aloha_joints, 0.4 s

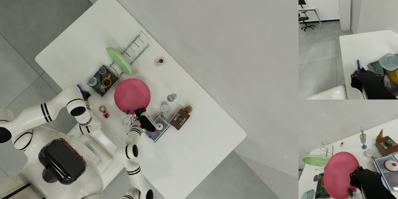R joints 25 109 54 108 14 -75 -108, 381 -73 121, 53 24 -81, -12 -93 -35, 4. L joints -97 -120 20 -83 93 -65 -194, 214 253 47, 18 61 -77, 96 -26 1, 11. Camera 368 -105 1354, 6 4 -100, 68 -73 1
[-1.701, -2.086, 0.358, -1.455, 1.628, -1.128, -3.387, 0.17, 0.429, 1.908, 0.950, 1.886, 0.237, -1.314, -1.882, 0.07]

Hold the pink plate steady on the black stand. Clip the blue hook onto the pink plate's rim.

[-1.723, -2.011, 0.292, -1.553, 1.646, -1.185, -3.409, 0.00, 0.442, 1.889, 0.932, 1.888, 0.244, -1.305, -1.854, 0.00]
